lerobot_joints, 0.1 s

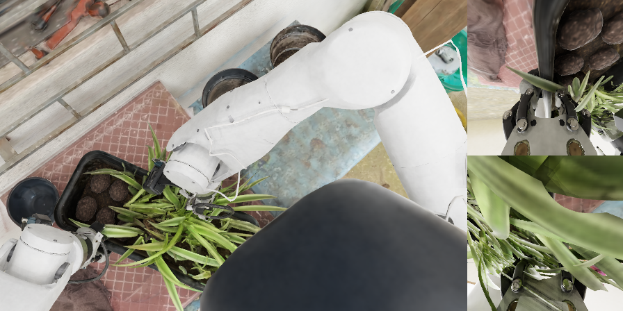R joints 31 -85 -46 -98 65 25 40, 304 -7 151, -17 12 -98, 47 -86 -18, 18. L joints -37 -48 60 -107 -88 33 -13, 383 223 154, 7 -16 -98, 48 -86 18, 17. Camera 191 12 1040, 18 -14 -97, -62 -79 0
{"right_j1.pos": 31.4, "right_j2.pos": -85.0, "right_j3.pos": -45.9, "right_j4.pos": -98.3, "right_j5.pos": 65.2, "right_j6.pos": 24.8, "right_j7.pos": 40.4, "right_grip.pos": 15, "left_j1.pos": -37.3, "left_j2.pos": -48.4, "left_j3.pos": 59.6, "left_j4.pos": -107.3, "left_j5.pos": -88.0, "left_j6.pos": 33.5, "left_j7.pos": -13.1, "left_grip.pos": 14}

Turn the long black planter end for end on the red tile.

{"right_j1.pos": 30.9, "right_j2.pos": -82.9, "right_j3.pos": -43.3, "right_j4.pos": -102.2, "right_j5.pos": 72.2, "right_j6.pos": 31.7, "right_j7.pos": 33.3, "right_grip.pos": 0, "left_j1.pos": -36.4, "left_j2.pos": -52.6, "left_j3.pos": 59.5, "left_j4.pos": -102.1, "left_j5.pos": -80.7, "left_j6.pos": 29.3, "left_j7.pos": -21.2, "left_grip.pos": 0}
